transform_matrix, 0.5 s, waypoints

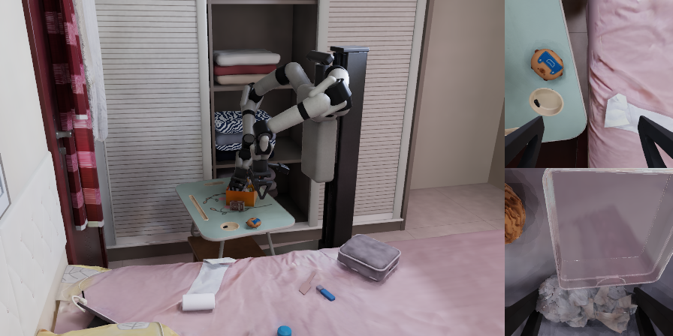R 339 -109 27, 25 3 -97, 45 88 14, 72. L 356 238 183, 1 0 -100, 14 99 0, 79. Camera 927 1695 851, -33 -88 -34, -94 35 0
right matrix: -0.856 0.451 0.252 0.339 0.473 0.881 0.029 -0.109 -0.209 0.143 -0.967 0.027; gripper: 0.072
left matrix: -0.989 0.145 0.007 0.356 0.145 0.989 0.000 0.238 -0.007 0.001 -1.000 0.183; gripper: 0.079

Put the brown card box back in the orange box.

right matrix: -0.855 0.455 0.248 0.341 0.476 0.879 0.029 -0.103 -0.205 0.143 -0.968 0.109; gripper: 0.077
left matrix: -0.990 0.143 0.008 0.356 0.143 0.990 0.000 0.238 -0.008 0.001 -1.000 0.183; gripper: 0.080
